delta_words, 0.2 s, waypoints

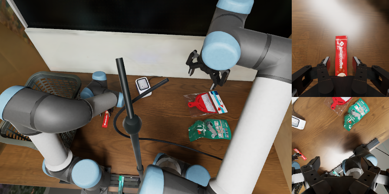R 210 505 412, 0 100 0, 72 0 -69, 85. L -253 1025 548, -2 95 -32, -100 0 6, 48. Camera 1081, 1 83 55, 100 -1 0

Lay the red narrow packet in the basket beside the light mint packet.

R right 0 L down 2 near 2 tipaway 0 open 1
